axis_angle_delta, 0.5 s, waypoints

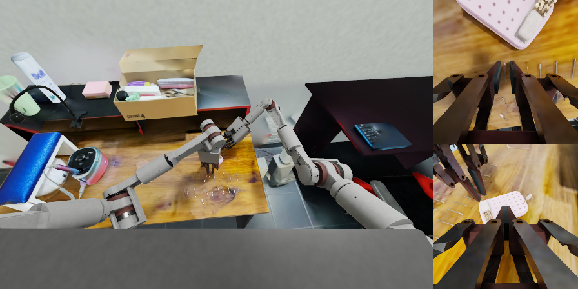R 584 -13 43, -31 63 -71, 90 44 1, 0. L 493 21 15, 0 -1 -100, -16 -99 1, 15. Base. Head 0 55. Camera 114 -3 765, 58 -1 -82, 0 -100 1

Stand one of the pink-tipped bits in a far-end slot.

right position: -0.2 -0.1 -0.3; rotation: -0.85 -0.27 0.45 0.5
left position: 0.0 -0.1 0.0; rotation: 0.13 0.28 -0.95 0.3; gripper: 0.4
base: 0.0 0.0 0.0
head: 0.0 -0.1
